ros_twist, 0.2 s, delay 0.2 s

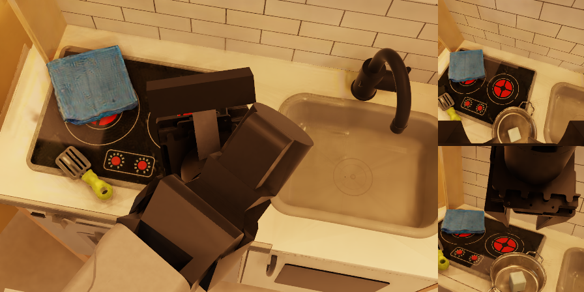R 300 -95 148, 67 23 -71, 33 -94 1, 38. Camera 97 -145 780, 35 6 -94, 18 -98 0

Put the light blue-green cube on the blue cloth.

twist: {linear: {x: -0.022, y: -0.043, z: -0.050}, angular: {x: 0.00, y: 0.00, z: 0.22}}
gripper: {position: 0.038}
